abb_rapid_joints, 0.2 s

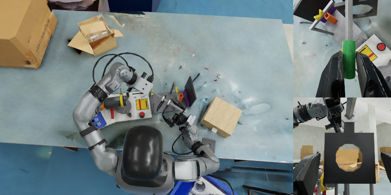R joints -21 -44 49 8 76 -62 50, 257 -86 188, 39 70 59, 88 -48 -1, 79. L joints -120 56 -86 18 -45 6 -75, 315 21 253, 4 -57 -82, -82 46 -36, 16. Camera -30 9 983, 38 1 -92, 8 -100 2
T_ROB_R: MoveAbsJ [-20.9,-43.6,49.5,7.8,76.1,-61.5,49.7], vmax, fine, tool0;
T_ROB_R: g_MoveTo 79.1;
T_ROB_L: MoveAbsJ [-120.4,56.0,-86.4,17.5,-45.2,5.8,-75.2], vmax, fine, tool0;
T_ROB_L: g_MoveTo 15.9;

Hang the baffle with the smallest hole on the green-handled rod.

T_ROB_R: MoveAbsJ [-17.6,-44.5,48.1,8.8,81.2,-62.6,57.1], vmax, fine, tool0;
T_ROB_R: g_MoveTo 79.8;
T_ROB_L: g_MoveTo 0.0;
